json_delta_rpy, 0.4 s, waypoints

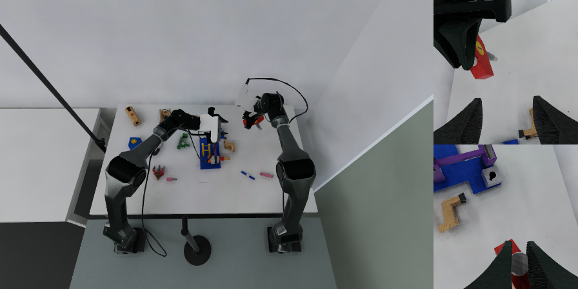R 472 -175 198, 37 28 -88, 90 -34 27, 17. L 402 -77 213, 24 -80 -54, -90 3 -43, 47. Camera -120 -36 980, 50 -1 -87, 0 -100 1

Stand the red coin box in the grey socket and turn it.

{"right": {"position": {"x": -18.6, "y": 7.0, "z": 55.1}, "rotation": {"roll": 15.3, "pitch": -4.5, "yaw": -1.1}, "grip": 0.00}, "left": {"position": {"x": 12.3, "y": -20.0, "z": 29.4}, "rotation": {"roll": -14.1, "pitch": 5.8, "yaw": -4.4}}}
